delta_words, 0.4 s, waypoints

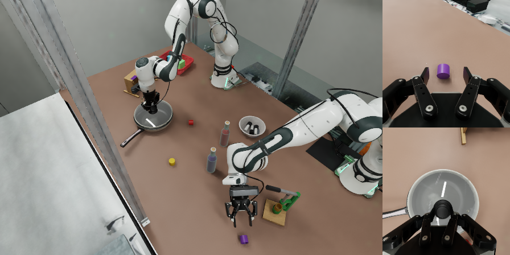R -243 1002 1010, 2 100 4, 60 -4 80, 48. L 225 1020 312, 6 51 -86, -100 0 -7, 67. Camera 1100, 0 76 65, 100 0 0

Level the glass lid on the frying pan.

R right 1 up 8 near 5 tipnear 2 tipleft 1 close 40 L right 12 down 24 near 11 tipnear 1 close 1
